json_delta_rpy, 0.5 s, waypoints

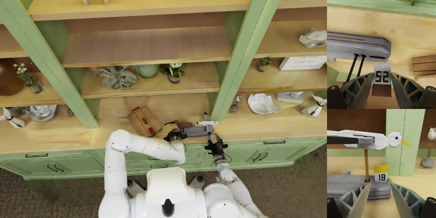R 449 -336 55, 98 1 -18, 1 -100 0, 38. L 485 -82 85, 73 -5 -68, -3 99 -11, 29. Camera -85 4 1265, 54 -2 -84, -7 -100 -2

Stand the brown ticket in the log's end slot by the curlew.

{"right": {"position": {"x": 0.1, "y": 0.0, "z": 0.3}}, "left": {"position": {"x": 4.7, "y": -14.8, "z": -4.8}, "rotation": {"roll": 3.0, "pitch": -2.1, "yaw": -3.3}, "grip": 0.00}}
